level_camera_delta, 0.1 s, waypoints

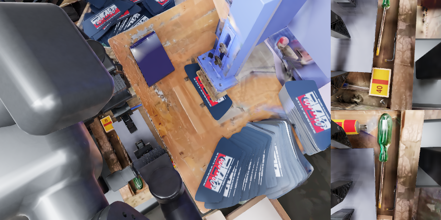R -67 1010 96, -11 97 20, -50 -22 84, 60. L -129 1014 208, 12 98 -18, -51 22 83, 60. Camera 957, 0 97 24, 100 0 0

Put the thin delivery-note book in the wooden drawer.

R525520520502500501499 L530515510498500499498
